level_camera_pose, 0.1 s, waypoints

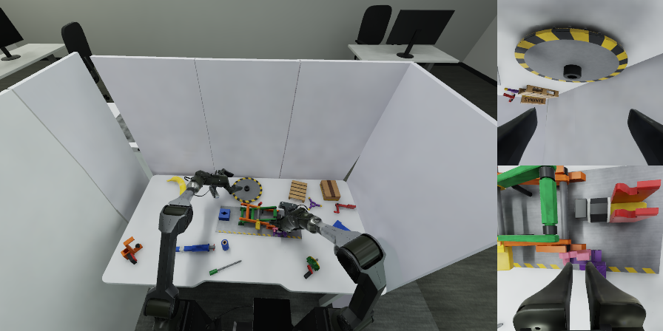R 150 876 423, -14 95 26, 98 17 -8, 13. L -73 847 672, 74 57 37, -46 3 89, 99. Camera 944, 0 73 68, 100 0 0
R537719356486595526598517492013 L482712418574557537454503589099

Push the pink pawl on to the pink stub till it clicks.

R539713354486595527598517492014 L482712418575556536455503589100
